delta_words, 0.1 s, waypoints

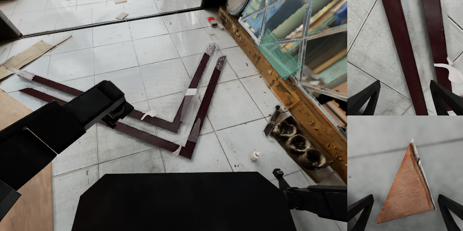R 420 734 19, 0 100 0, 99 0 12, 97. L -241 603 332, -14 98 10, 60 1 80, 75. Base. Camera 752, 0 87 50, 100 1 0

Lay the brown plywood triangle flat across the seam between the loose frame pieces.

R right 2 down 1 tipaway 0 open 1 L right 0 tipright 1 open 1 B500500500
